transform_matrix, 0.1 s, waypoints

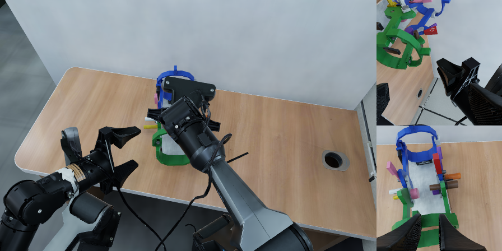R 233 -30 227, 58 10 -81, 3 -99 -10, 21. L 112 62 259, 79 -50 -35, 37 -6 93, 90. Camera -178 -117 807, 56 11 -82, 20 -98 1
right matrix: 0.817 0.028 0.576 0.233 -0.033 -0.995 0.096 -0.030 0.575 -0.097 -0.812 0.227; gripper: 0.021
left matrix: 0.486 0.371 0.792 0.112 0.863 -0.061 -0.501 0.062 -0.137 0.927 -0.350 0.259; gripper: 0.090

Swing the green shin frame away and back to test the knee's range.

right matrix: 0.812 -0.005 0.584 0.232 -0.059 -0.996 0.073 -0.042 0.581 -0.094 -0.808 0.216; gripper: 0.022
left matrix: 0.486 0.370 0.791 0.112 0.863 -0.063 -0.501 0.063 -0.136 0.927 -0.350 0.258; gripper: 0.091
